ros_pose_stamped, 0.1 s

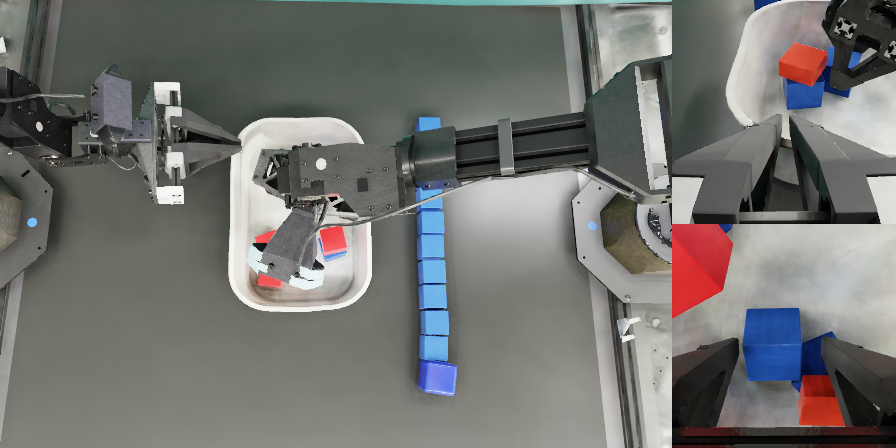R 49 -5 39, 21 -6 -98, 30 95 1, 44. L 97 118 75, 10 -97 -24, -99 -11 1, 0. Camera -137 -4 677, 21 -3 -98, 1 -100 4
right_pose: {position: {x: 0.0487, y: -0.0047, z: 0.0394}, orientation: {x: 0.150, y: 0.983, z: -0.012, w: 0.106}}
right_gripper: {position: 0.0437}
left_pose: {position: {x: 0.0969, y: 0.1178, z: 0.0753}, orientation: {x: 0.587, y: -0.524, z: 0.458, w: 0.414}}
left_gripper: {position: 0.0000}

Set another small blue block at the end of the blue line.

right_pose: {position: {x: 0.0467, y: -0.0059, z: 0.0280}, orientation: {x: 0.146, y: 0.983, z: -0.016, w: 0.107}}
right_gripper: {position: 0.0179}
left_pose: {position: {x: 0.0943, y: 0.1185, z: 0.0701}, orientation: {x: 0.590, y: -0.531, z: 0.449, w: 0.411}}
